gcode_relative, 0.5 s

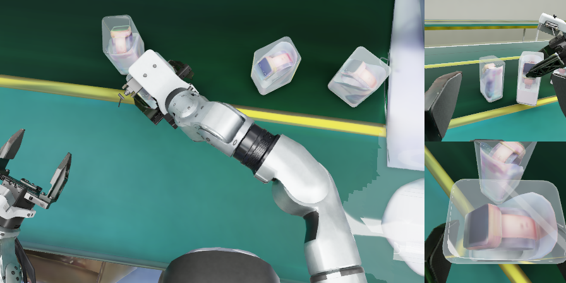R 370 148 128, 51 53 -68, 73 -69 2, 72. L 235 301 203, 91 -42 6, -42 -91 1, 80. Camera 152 7 874, 15 5 -99, 5 -100 -4

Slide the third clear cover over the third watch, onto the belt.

T1 G91 G1 X37.1 Y-43.4 Z-0.4 A0.7 B-0.4 C-8.3 S59.4
T2 G91 G1 X0.0 Y0.0 Z0.0 A0.0 B0.0 C0.0 S81.8
